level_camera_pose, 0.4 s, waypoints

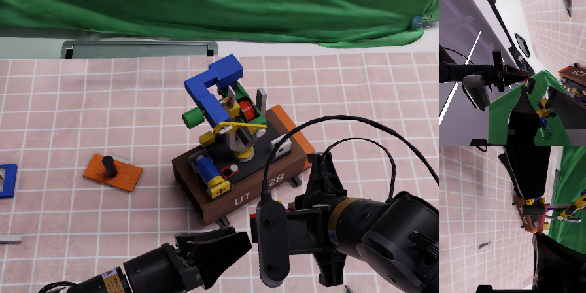R 94 641 274, -26 84 48, -9 -52 85, 6. L 15 651 237, 91 4 42, -26 84 47, 38. Camera 861, 0 87 49, 100 0 0
R524660319474584548491448585006 L504663309591504542474584547038

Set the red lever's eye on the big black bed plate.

R524660319474584548491448585000 L510661312591503542475584549039
